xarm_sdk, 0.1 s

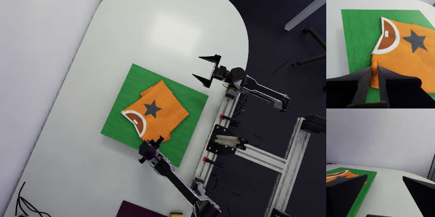R 237 -292 215, 100 1 -3, 1 -100 9, 88. L 337 157 101, 45 -23 -86, -34 -94 7, 12. Camera 295 61 1222, 3 -9 -100, -93 -36 1
right.set_servo_cartesian([236.7, -291.5, 215.1, 106.6, -84.4, 73.8])
right.set_gripper_position(850)
left.set_servo_cartesian([337.0, 156.7, 100.5, 175.2, -30.1, -17.8])
left.set_gripper_position(114)

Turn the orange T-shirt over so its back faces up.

right.set_servo_cartesian([253.6, -283.4, 215.7, 122.3, -79.4, 62.6])
right.set_gripper_position(744)
left.set_servo_cartesian([363.3, 157.9, 102.1, 176.1, -30.1, -25.2])
left.set_gripper_position(0)
